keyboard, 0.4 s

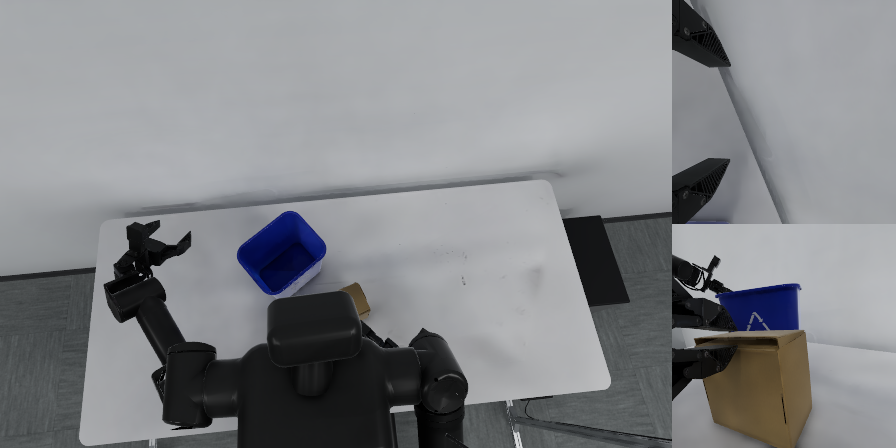R 51 1343 182, -71 24 66, 11 97 -23, 17. L -507 1275 475, 27 56 78, 94 1 -33, 103. Camera 1512, 0 94 35, 100 0 0

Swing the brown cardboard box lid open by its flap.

R> a8 r4 w5 x1
